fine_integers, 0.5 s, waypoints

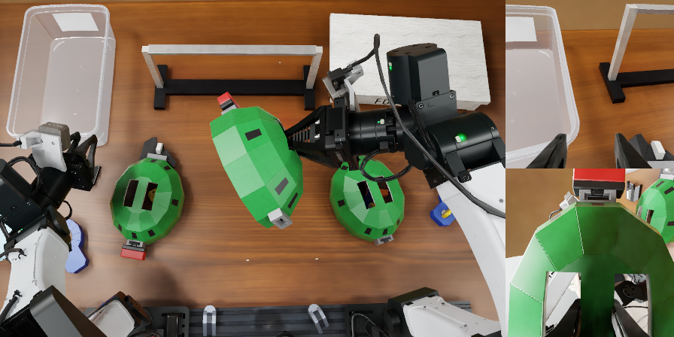R 250 -23 337, 5 92 -39, -8 -38 -92, 18. L 333 340 149, 90 -26 -36, -23 -97 12, 32. Camera 30 32 894, 31 -1 -95, -2 -100 0
24961,-2336,33667,-19646,1117,79,1817,33311,34041,14877,24092,-1770,16248,3207

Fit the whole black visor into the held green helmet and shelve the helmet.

24938,-2342,33599,-19640,1137,99,0,30418,40999,7013,26410,-4152,15469,3322
